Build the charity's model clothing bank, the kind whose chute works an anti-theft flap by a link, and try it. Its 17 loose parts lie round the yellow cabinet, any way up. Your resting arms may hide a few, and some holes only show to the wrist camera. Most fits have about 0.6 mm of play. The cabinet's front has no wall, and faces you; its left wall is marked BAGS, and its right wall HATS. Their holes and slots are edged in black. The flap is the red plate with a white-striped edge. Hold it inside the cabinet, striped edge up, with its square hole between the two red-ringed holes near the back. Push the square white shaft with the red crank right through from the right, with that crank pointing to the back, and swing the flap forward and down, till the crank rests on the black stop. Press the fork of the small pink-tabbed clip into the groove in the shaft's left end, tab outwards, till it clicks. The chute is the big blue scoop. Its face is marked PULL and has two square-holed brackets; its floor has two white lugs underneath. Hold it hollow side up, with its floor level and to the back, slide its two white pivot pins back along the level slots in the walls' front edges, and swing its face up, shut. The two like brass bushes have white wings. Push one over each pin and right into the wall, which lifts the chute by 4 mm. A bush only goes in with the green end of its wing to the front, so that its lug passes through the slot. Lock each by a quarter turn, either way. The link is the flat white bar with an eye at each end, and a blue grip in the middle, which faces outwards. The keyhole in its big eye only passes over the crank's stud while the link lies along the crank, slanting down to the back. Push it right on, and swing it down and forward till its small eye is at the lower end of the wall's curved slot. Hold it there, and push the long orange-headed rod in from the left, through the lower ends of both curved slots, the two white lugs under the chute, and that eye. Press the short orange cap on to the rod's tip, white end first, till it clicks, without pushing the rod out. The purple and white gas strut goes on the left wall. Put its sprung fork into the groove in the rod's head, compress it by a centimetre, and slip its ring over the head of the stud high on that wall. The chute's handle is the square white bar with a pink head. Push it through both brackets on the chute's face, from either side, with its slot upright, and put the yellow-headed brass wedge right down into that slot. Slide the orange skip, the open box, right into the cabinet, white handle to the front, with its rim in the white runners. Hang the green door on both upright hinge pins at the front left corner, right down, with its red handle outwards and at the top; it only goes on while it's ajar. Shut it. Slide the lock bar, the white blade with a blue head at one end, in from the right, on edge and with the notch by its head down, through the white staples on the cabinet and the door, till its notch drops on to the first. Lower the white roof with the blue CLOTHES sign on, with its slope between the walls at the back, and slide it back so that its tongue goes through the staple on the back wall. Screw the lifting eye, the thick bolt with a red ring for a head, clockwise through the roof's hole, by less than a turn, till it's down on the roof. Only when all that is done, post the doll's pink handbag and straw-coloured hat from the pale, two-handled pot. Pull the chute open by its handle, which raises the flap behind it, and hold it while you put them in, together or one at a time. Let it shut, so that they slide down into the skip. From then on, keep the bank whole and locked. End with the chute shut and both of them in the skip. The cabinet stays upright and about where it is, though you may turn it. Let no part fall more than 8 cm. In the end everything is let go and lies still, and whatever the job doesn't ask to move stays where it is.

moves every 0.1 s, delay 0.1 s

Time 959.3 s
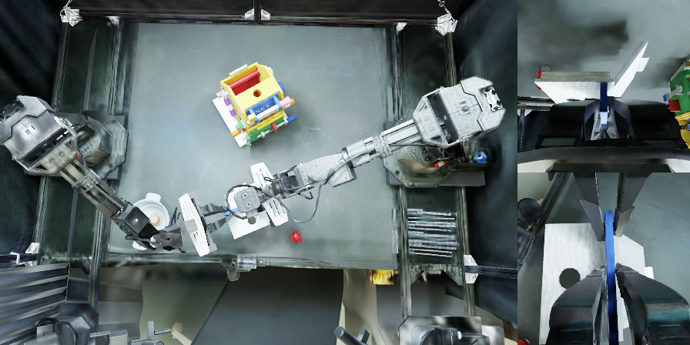C580 R488737271439576478461495592007 L484738269571562532539503408007

R501499499500500500494 L506487498498499497494
R500498499 L506487498498500497494
L506488498497500497494
L505488498497500497494
L506488498497499497494
L505488499498499497494
L505487498498500497494
L505488498498500497494
L505488498498500497494
L505488498498500497494
L505488497497500497494
L505488498497499497494
L505488498497499497494
L505488499497499497494
L505488498497499497494
L505488498498499497494
L505488498497499497494
L505488498497499497494
L505488498497499497494
L505489497497500497494
L505488498497500497494
L505489498498500497494
L505489498498500498494
L505488498497499498494
L505488498497499497494
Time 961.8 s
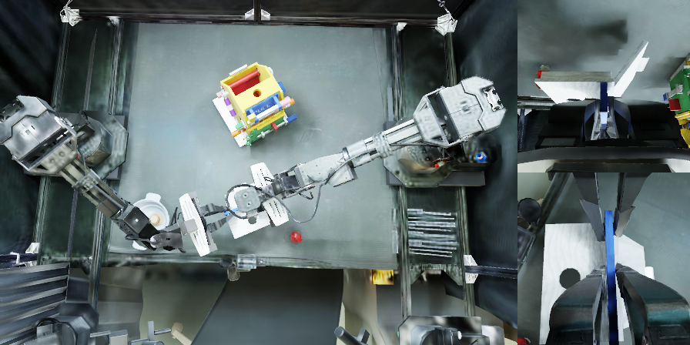C580 R488736271439576478461496592007 L484738269571562532539503408007

L505489498498500497494
L505489499498500497494
L504492500498499498516
L503495501499500499516
L503496501500500499513
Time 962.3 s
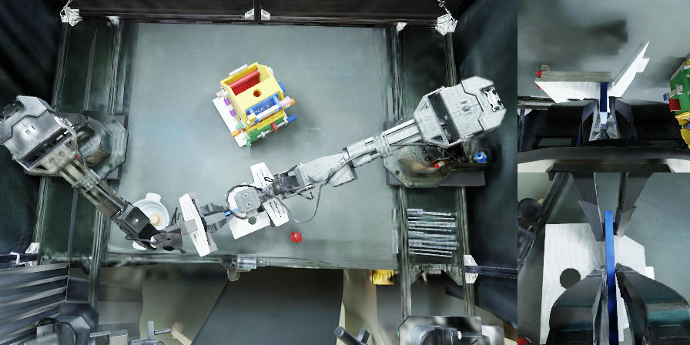C580 R488736270439576478461496592007 L484738269571562532539503408015

L503495501
L503495501
L503495501
L502496501
L502495500
L503495501
L502495500
L502495500
L502496500
L502495500
L503495501
L502495500
L502496499
L502497500
L502496500
L502497500
L502497499
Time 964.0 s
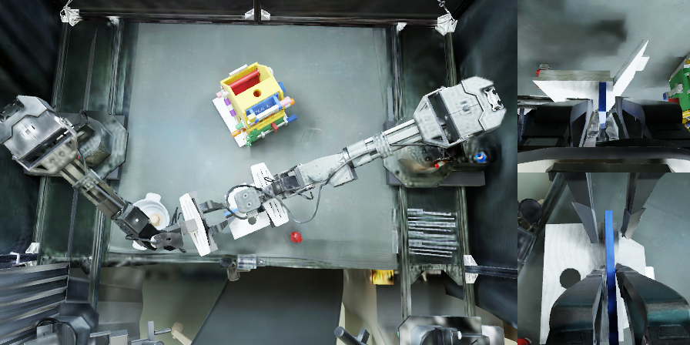C580 R488736270439576478461495592007 L484738270571562533539503408022

L502496500
L501496500
L502496500
L501497500
L502496500
L502496499
L502496499
L502496499
L502496499
L502496499
L492488496
L483479490
L475474487
L471472483
L471472483
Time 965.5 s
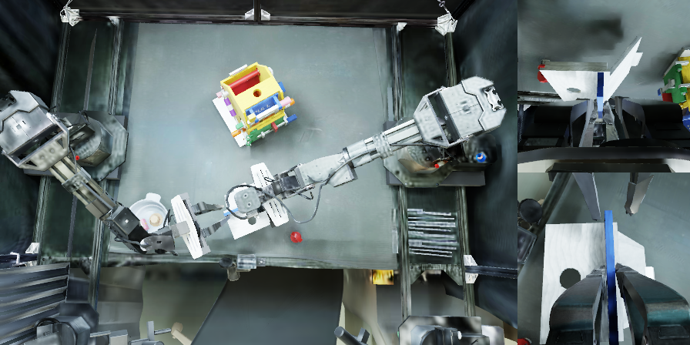C580 R488736270439576478461495592007 L479732268571562534541503409022

L472472485
L482481489
L492488492
L498493495
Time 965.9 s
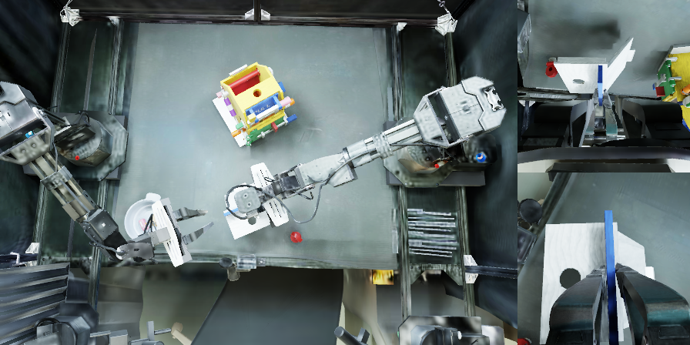C580 R488736270439576478461495592007 L471726264571561534540503409022

L500493496
L500493496
L500494496
L501494496
L500493496
L501493495
L500494496
L500494495
L500494495
L500495495
L500494496
L500495496
L500495496
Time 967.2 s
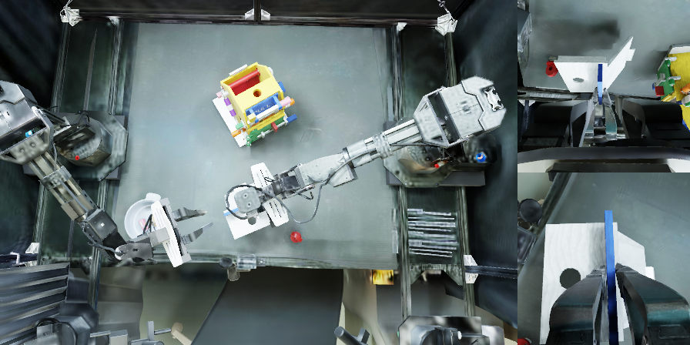C580 R488736270439576478461495592007 L471725264571562534541503409022

L500496496
L500496496
L500496496
L500496496
L500496496
L500496497
L500497497
L500497498
L500498498
L499499499
L500498499
R501487502 L500498499
R501474505500499500494
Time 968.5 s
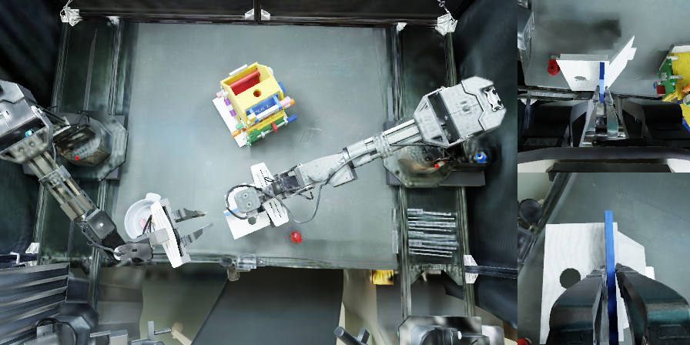C580 R489736270439576478461496592007 L471725264572561533540503408022

R500452514499498501494
R499438522498499502494 L500498499
R500435529
R501435532498499502494
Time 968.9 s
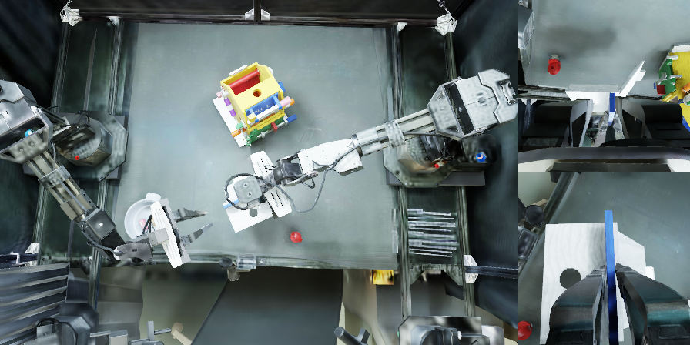C580 R489722276440576476459495591007 L471724264572561533540502408022

R502438534498499502495
R502439537498499502494 L500500498
R502443540498499501494
R503445542497498501494
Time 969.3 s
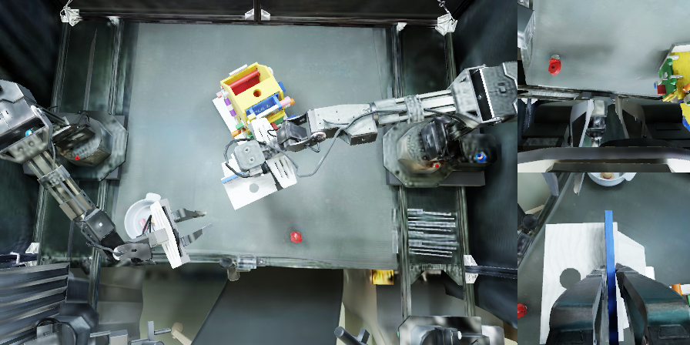C580 R489702288439575475458496590007 L471724263572561533540502408022

R503448546497498501495
R503451548497499501494
R503456550497498501495
R503460552497497501494
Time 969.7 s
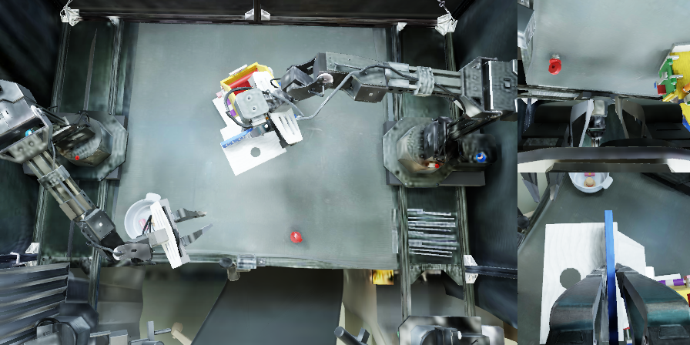C580 R490684306438574472456497590007 L471724263572561533540502408022

R502474548497498501494
R502485544497498500494
R501490539497498500494
R500494525498498500494
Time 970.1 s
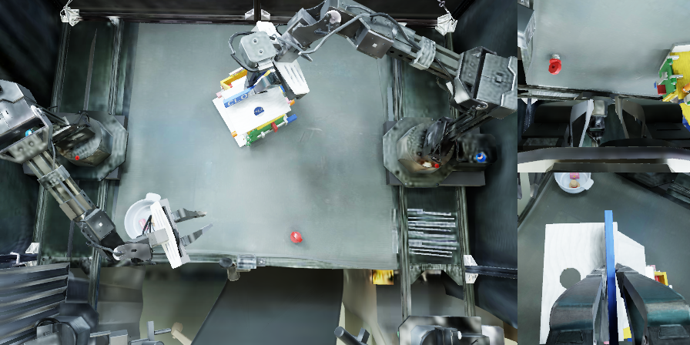C580 R492674323438572470454498589007 L471724263572561533540502408022

R500502525497498500495
R500510528497497501494
R500513534497497501495
R500518530497498500494
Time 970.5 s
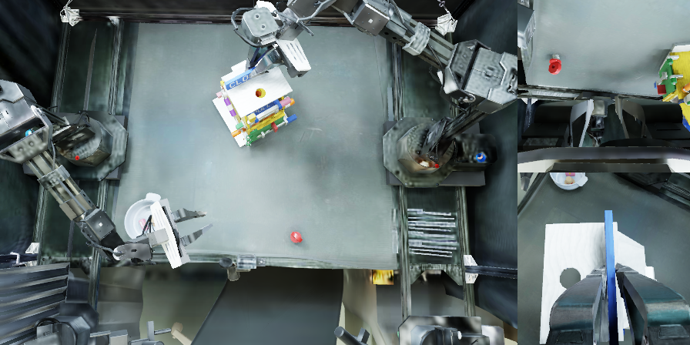C580 R492675333438571467451498587007 L471724263572561533540502408022

R500521520497498500495
R499522512497498500494
R500522508497498499494
R500518506497499499494
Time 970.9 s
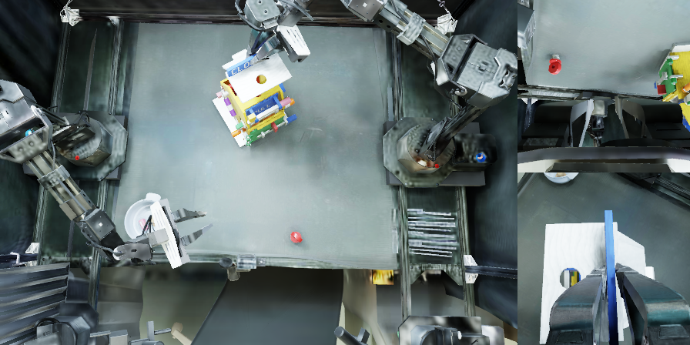C580 R493680341438570465450498586007 L471724263572561533540502408022

R500517503497500499495
R500516500
R500516499
R500513498
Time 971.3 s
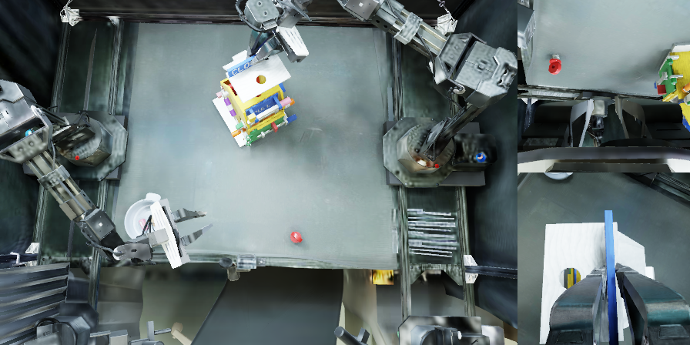C580 R493684343438570465450499586007 L471724263572561533540502408022

R500513498
R500513498
R501510498
R501507498
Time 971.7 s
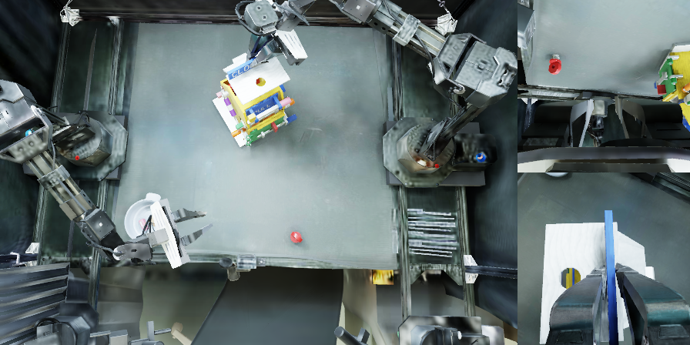C580 R492687343438570465450499586007 L471724263572561533540502408022

R501505498
R501505497
R501503498
R501504497
R501503498
R501503498
R501503498
R501503498
R501503498
R501503498
R501503498
R501503498
R501503498
R501503498
R501504498
R501503498
R500504497
R501502499
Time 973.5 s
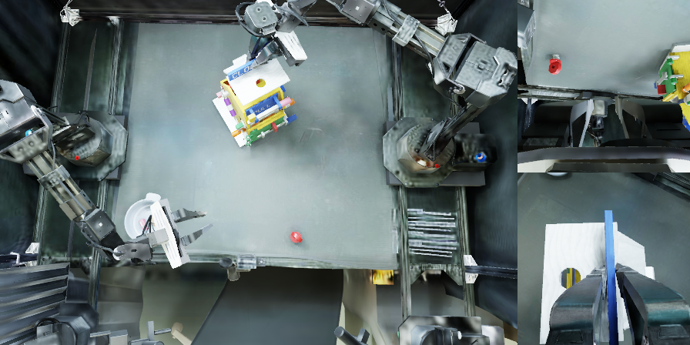C580 R492688343438570464450499586007 L471724263572561533540502408022

R501502499
R501502498
R501502499
R501503498
R500502499
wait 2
R500508499
R500514499
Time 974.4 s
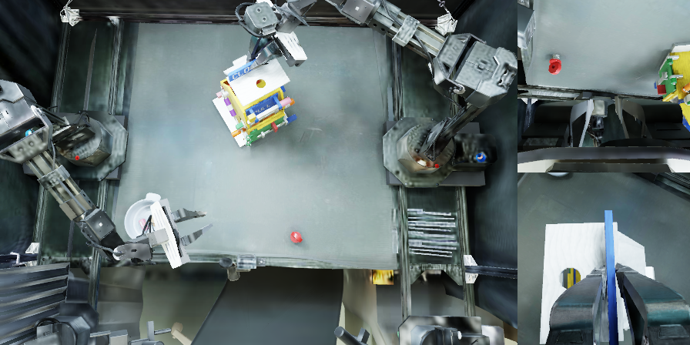C580 R492689343438570464449500586007 L471724263572561533540502408022

R500519499499499499494
R499519500
R499513500
R500514501
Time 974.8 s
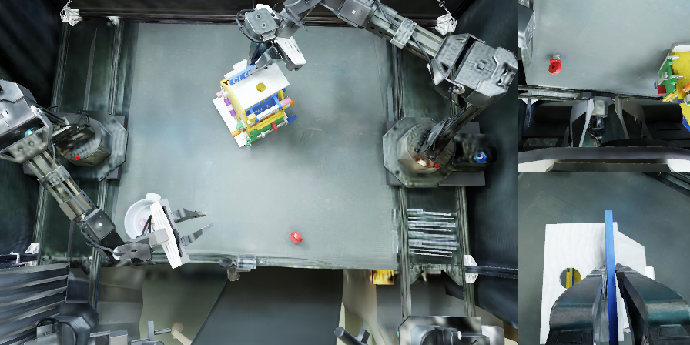C580 R492693343439570463448500586007 L471724263572561533540502408022

R499513500498500500494
R499514500
R499510500
R500510500
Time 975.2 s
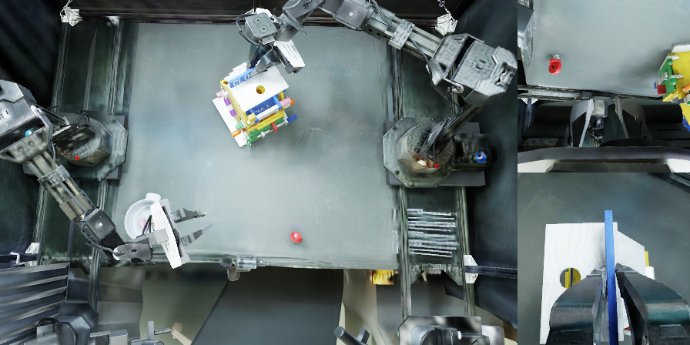C580 R492697343438569462448501586007 L471724263572561533540502408022

R500509501
R500512501
R500512500
R500509500
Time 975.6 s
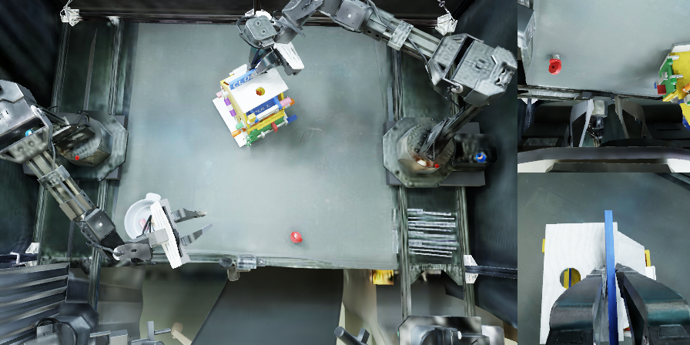C580 R492699343438569462448501586007 L471724263572561533540502408022

R500507500
R500505500
R500504500
R500503500
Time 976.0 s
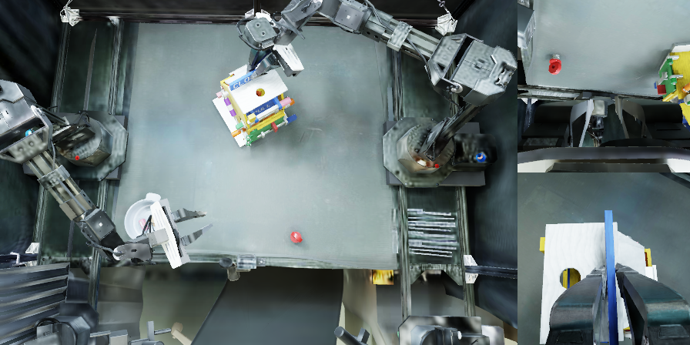C580 R492701343438569462448501586007 L471724263572561533540502408022

R500503500
R500502499
hold
hold
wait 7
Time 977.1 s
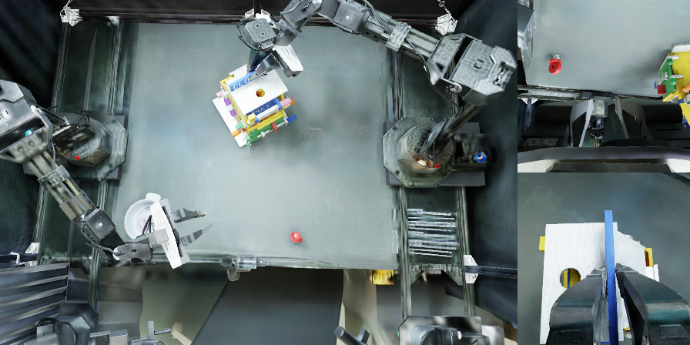C580 R492701343439569462448502586007 L471724263572561533540502408022

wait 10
R501502500
R501504501
R501505501
R500505500
R500506501
R500507501
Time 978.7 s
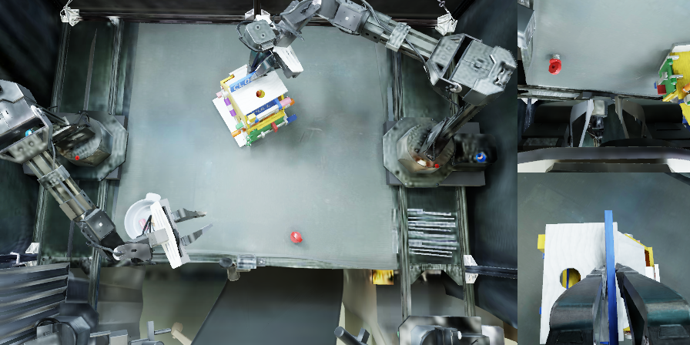C580 R492703343439569462448501586007 L471724263572561533540502408022

R500507500
R501508500
R500508499
R500508500
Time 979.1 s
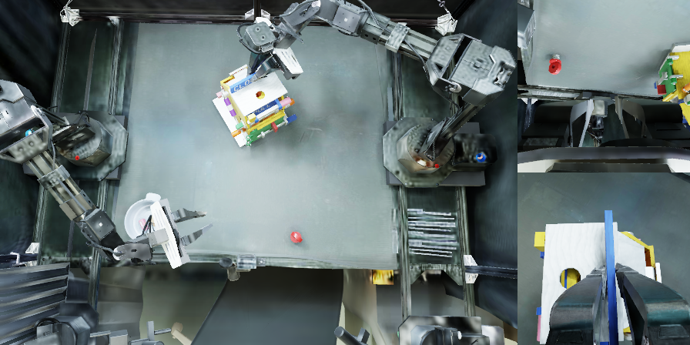C580 R492705343439569462448501586007 L471724263572561533540502408022

R500507500
R500508500
R500506500
R500503499
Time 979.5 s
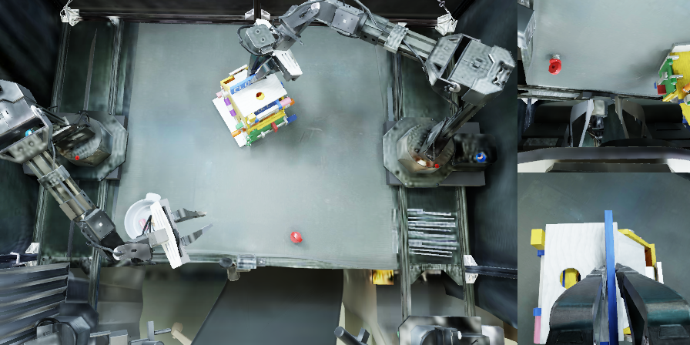C580 R492706343439569462449501586007 L471724263572561533540502408022

hold
R500503500
hold
hold
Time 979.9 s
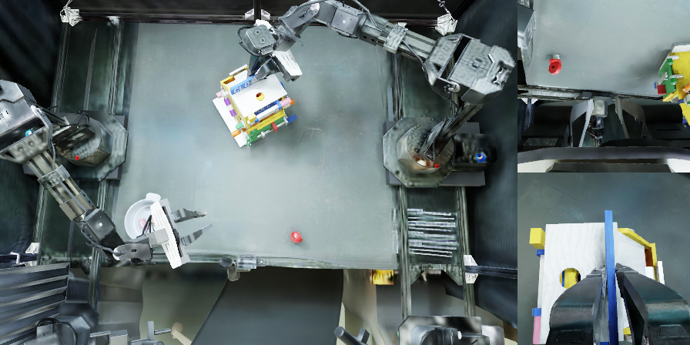C580 R492707343439569462449502586007 L471724263572561533540502408022

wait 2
R500501499
R500502500
R501504500
R500503500
R500503500
R500500500
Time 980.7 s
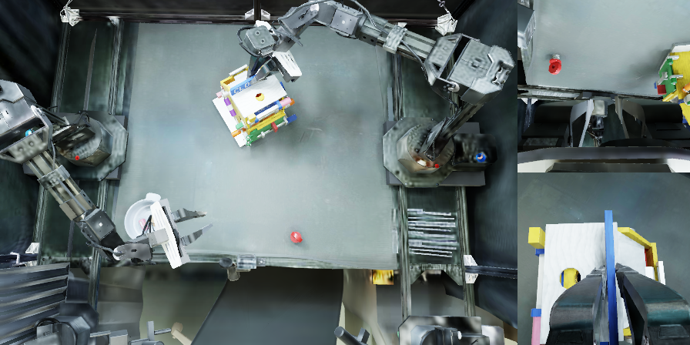C580 R492708343438569462449502586007 L471724263572561533540502408022

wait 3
R499500501
R499501502
R498500504
R498500505
R497501505501500501494
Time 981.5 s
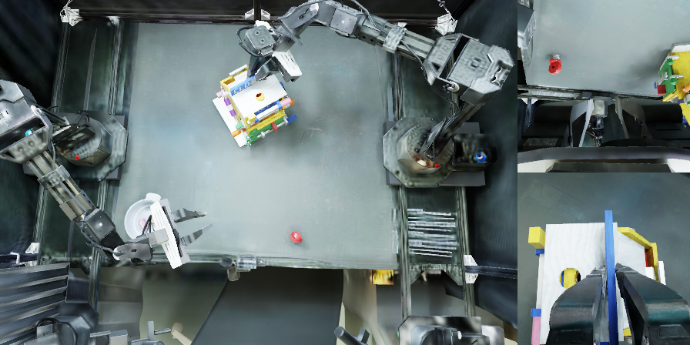C580 R492708343439569461448502585007 L471724263572561533540502408022

R496500506
R496498505
R497500504
R498500503
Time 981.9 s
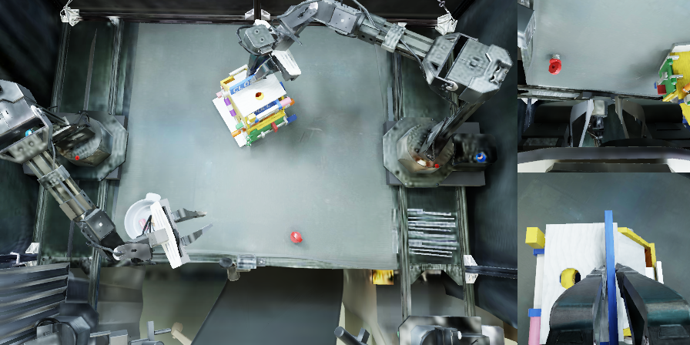C580 R492708343439569461448502586007 L471724263572561533540502408022

R497499503
R498500503
R497499503
R498500503
R498499503
R499499502501500500514
R499500502
hold
R499498502501501501492
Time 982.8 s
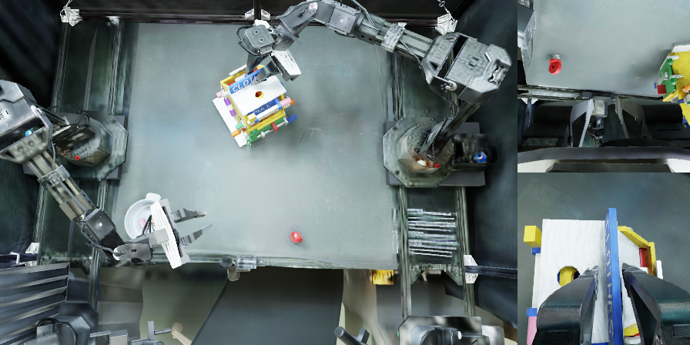C580 R492708344439569461448502585019 L471724263572561533540502408022

R499498501501501500491
R500498501500500500495
hold
R499497501
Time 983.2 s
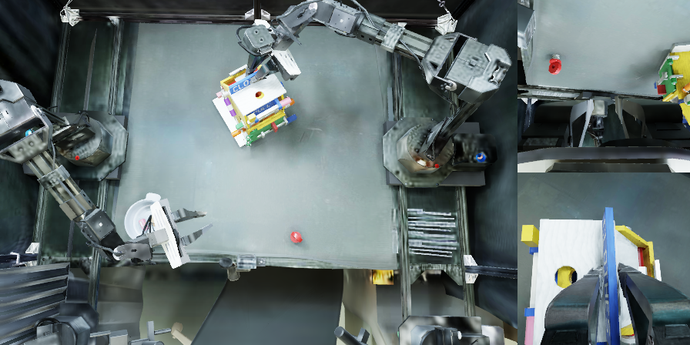C580 R492709344439569462448501586011 L471724263572561533540502408022

R499498501
R498497501
R499497501
R499497501
R499497501
R499497501
R498497501
R499497501
R499498501
R499498501
R499498501
R499497501
R499498501
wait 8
R500500502
R499500503
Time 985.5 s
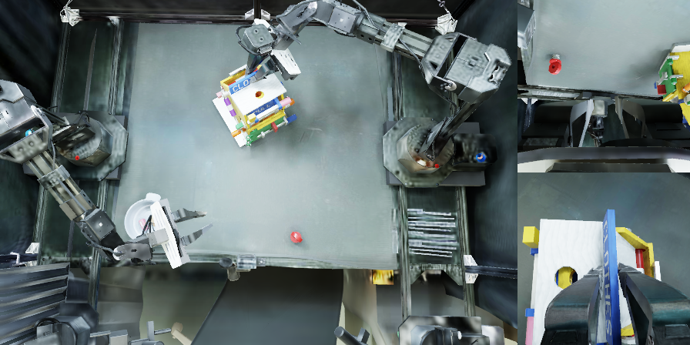C580 R491708344439569462448501585011 L471724263572561533540502408022

R498500503
R498500503
R498500504
R498501504
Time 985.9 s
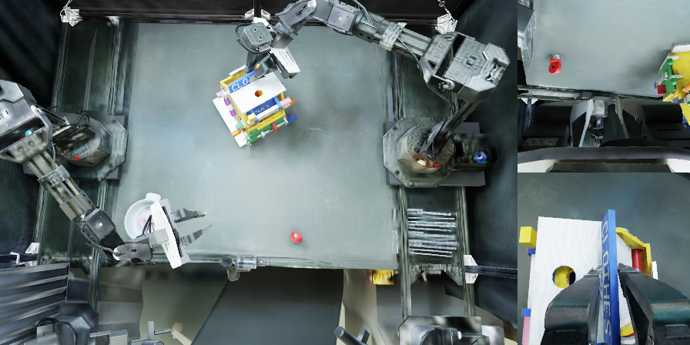C580 R491708345439569461448501585011 L471724263572561533540502408022

R498501504
R499501504
R498501504
R498500504
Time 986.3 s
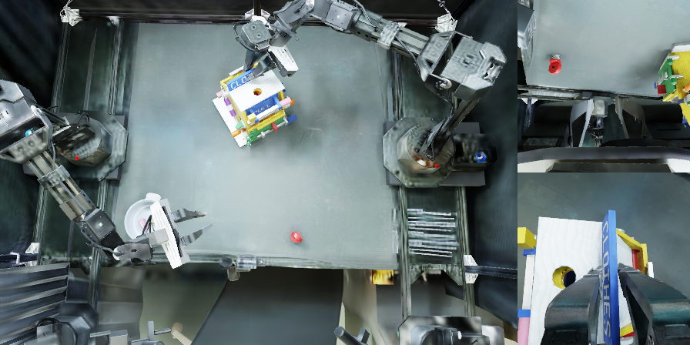C580 R490708346439569461448502585011 L471724263572561533540502408022

R499501503
R500501502
R501501502
hold
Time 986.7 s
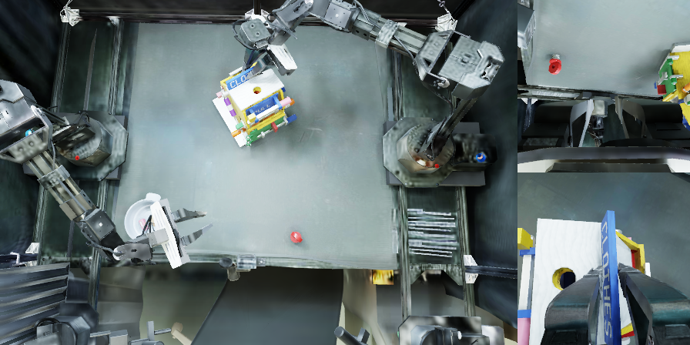C580 R490708347439569461448502585011 L471724263572561533540502408022

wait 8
R502499498
R503500496501501500500
R504500494
R505499493
R506498492501500500500
R506499490
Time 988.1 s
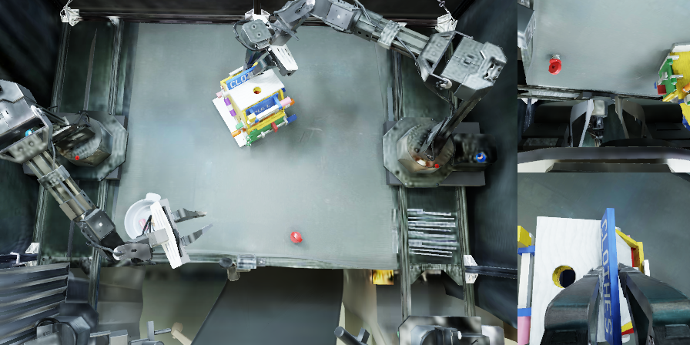C580 R490708347438569463449500586011 L471724263572561533540502408022

R505498488
R505499487
R504498487
R503499489
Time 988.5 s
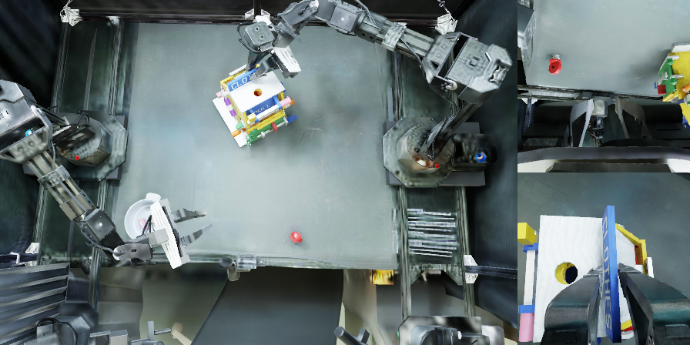C580 R492708346438570464449499586011 L471724263572561533540502408022

R501498491
R501500492
R501500492
R501499492
R501500491
R501500491
R501500492
R501499492
R502500492
R501499492
R501499492
R502499492
R501499492
R501500492
R501499492
R501499492
R501500491
R501499492
R501499492
R502500492
R502500492
R502500492
R501500492
R501499491
R501499490
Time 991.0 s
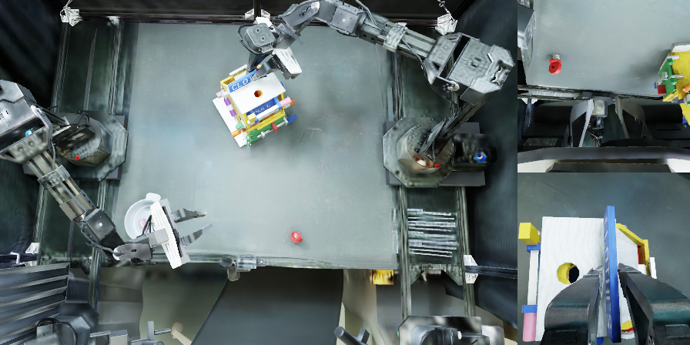C580 R492708345438570464449499586011 L471724263572561533540502408022

R502499489
R502499490
R502499490
R502500490500500500500
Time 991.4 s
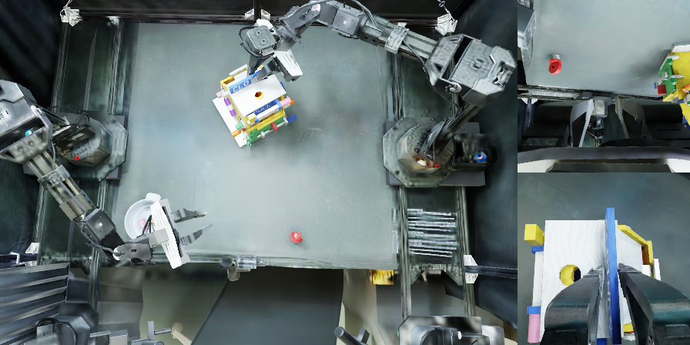C580 R492708344438570464449499586011 L471724263572561533540502408022

R501500491
R501500493
R501500494
R501500494
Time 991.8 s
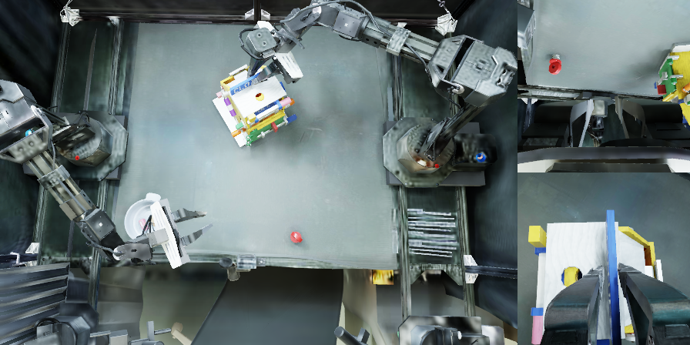C580 R493707343438570465449498586011 L471724263572561533540502408022

R501501495
R501500495
R501500494
R501500495
R500500494
R500500494
R501500494
R501501494
R501500495
R500500494
R500500494
R500500494
R500500495
R501501495
R501500494
R500500495
R500500496
R500500496
R500500496
R501500496
R501500497
R500500497
R500500498
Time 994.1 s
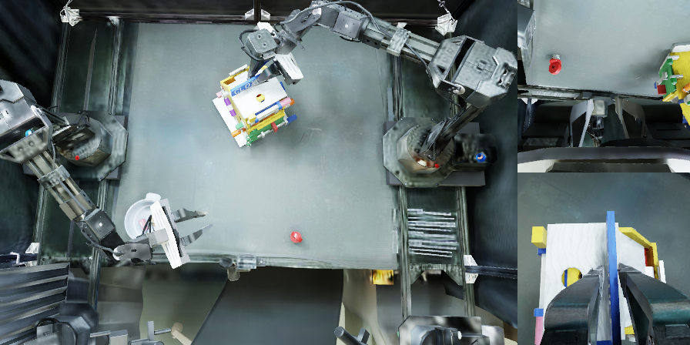C580 R493707342438570464449499586011 L471724263572561533540502408022

R500501497
R500499499
R499501499
hold
R499500500
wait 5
R499500500500500500489
R498500501500500500489
R499501501500500500494
R499500500500500500494
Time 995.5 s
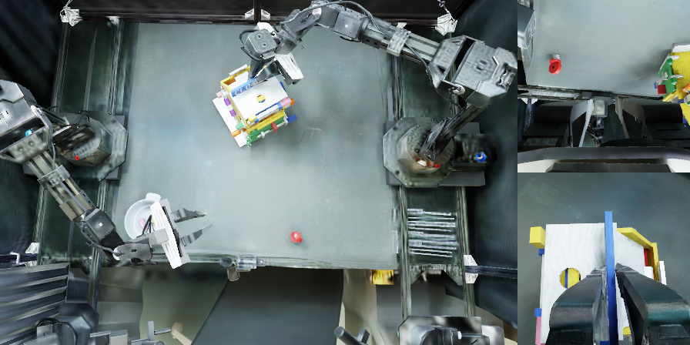C580 R493707342438570464449499586007 L471724263572561533540502408022

R499501501500500500494
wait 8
R498500502
R498500503
R497500504
R497500506
R497499506
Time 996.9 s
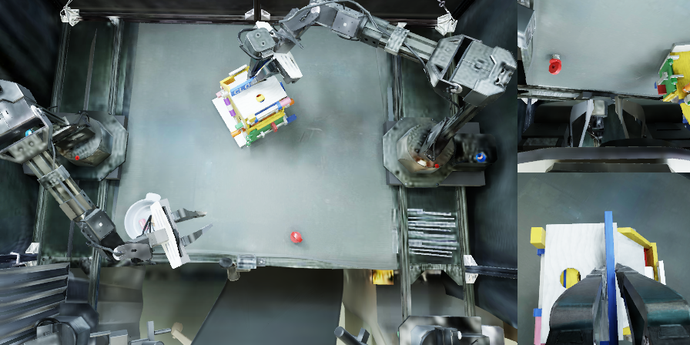C580 R492707342438570463449500586007 L471724263572561533540502408022

R498500507
R498500507
R497500507
R498501508
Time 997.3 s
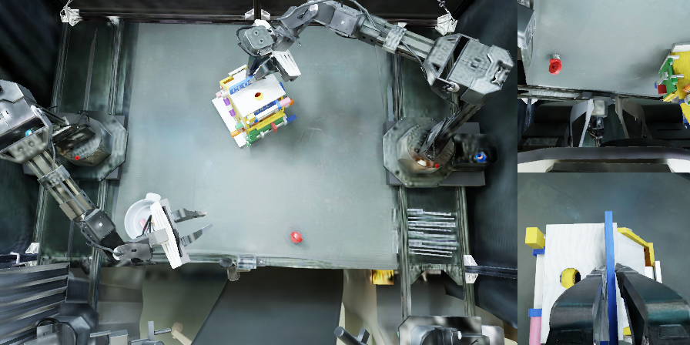C580 R491707344438570463449500586007 L471724263572561533540502408022

R498500508
R499500506
R499500505
R500500505
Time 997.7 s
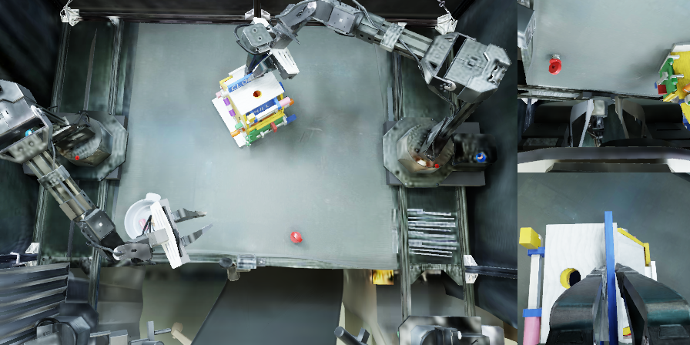C580 R491707345438570463449500586007 L471724263572561533540502408022

R500500504
R501500504
R501500503
R501500503
R500500503
R501500503
hold
R501500503
R500500502
hold
hold
R500500502
R500500502
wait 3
R500500502
R500500502
R500500502501500500514
R500501502
hold
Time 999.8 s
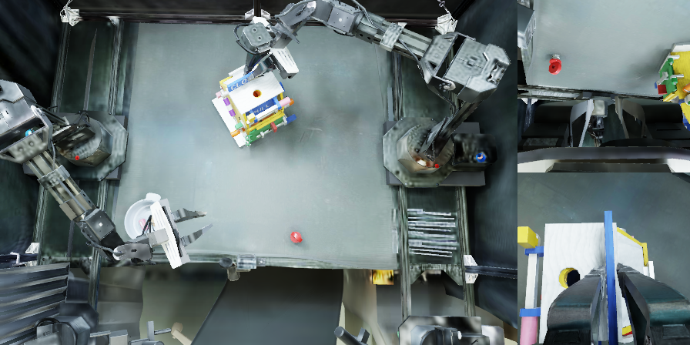C580 R490708345438570464448499586014 L471724263572561533540502408022

R500500500499501500492
R500498500499501500491
R501498499499500500495
hold
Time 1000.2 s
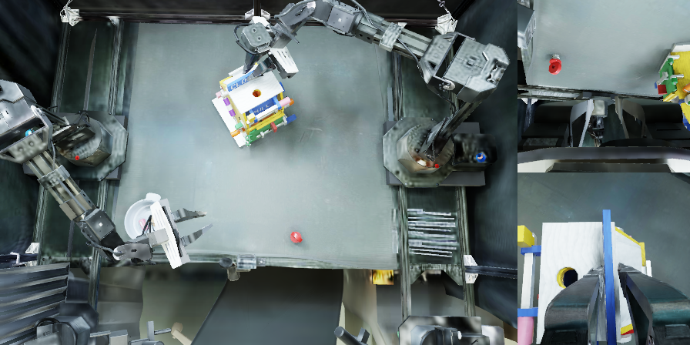C580 R490708346438570465449498586011 L471724263572561533540502408022

R500498498
hold
R501499499
R501498499
hold
R501499498
hold
R501499499
R501499499
R500498498
R501498499
R501498499
R500498498
R501498499
R501498499
hold
R501498499
R500498498
R501498499
R500498499
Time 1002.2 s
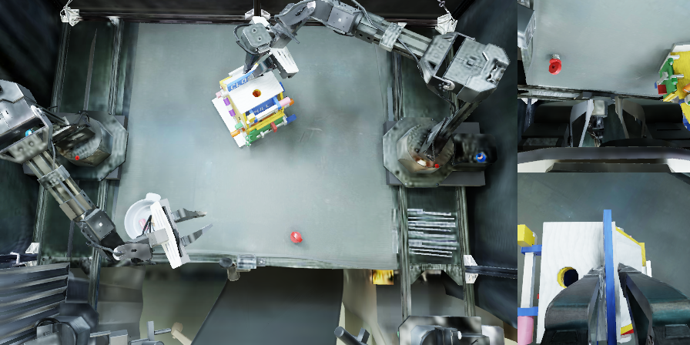C580 R490708346438570464448498585011 L471724263572561533540502408022

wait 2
R499498500
R499500501
R498499502
R499499503
R499499503
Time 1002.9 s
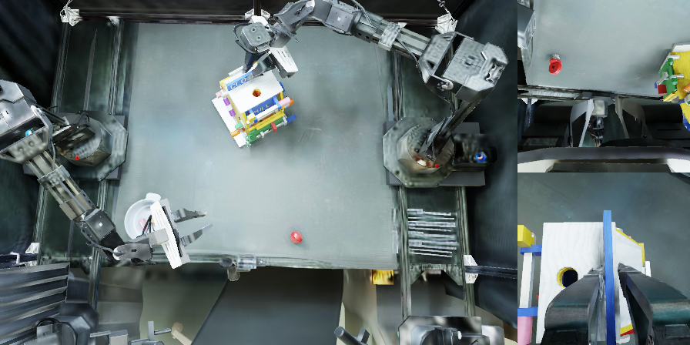C580 R490708346438570464448498585011 L471724263572561533540502408022

R498499503
R499500502
R500500503
R500499503
